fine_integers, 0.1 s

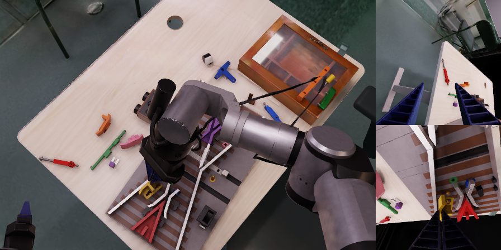R 388 -78 63, -7 34 -94, -98 -21 0, 5. L 443 210 115, 81 -14 -57, 40 -57 71, 56. Camera 169 -56 1024, 29 -16 -94, -48 -88 0
38763,-7821,6254,-22531,18180,3987,550,44335,20952,11512,21651,10177,10253,5560

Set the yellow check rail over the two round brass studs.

38642,-7838,6080,-22468,18258,4079,86,44340,20944,11520,21652,10188,10253,5585
